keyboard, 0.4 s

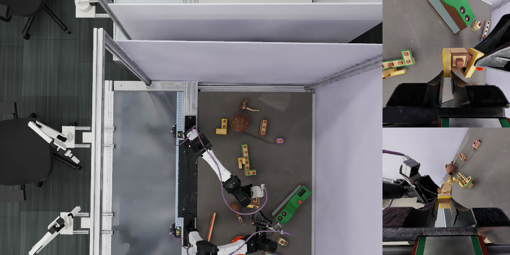R 315 1777 -407, 12 11 99, 43 89 -15, 31. L 273 1809 -349, 65 69 -32, -3 -40 -92, 15. Camera 2009, -3 100 2, 100 3 0

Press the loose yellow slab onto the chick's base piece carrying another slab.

R> r3 w3 k3 q2 x31 L> a3 f1 s4 e1 j1 x15
